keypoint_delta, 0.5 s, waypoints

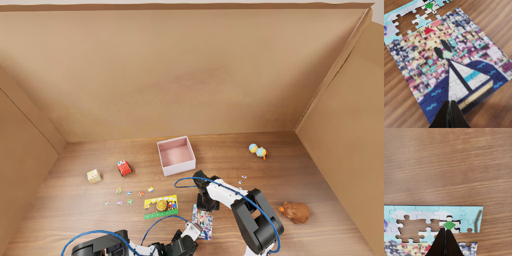R 63 880 313, -1 100 1, 99 1 -13, 2. L -2 893 198, 48 69 54, 74 1 -67, 2. Camera 909, -1 72 70, 100 1 0

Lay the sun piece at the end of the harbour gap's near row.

R502492499502499503493499505 L499502499499504496493503502
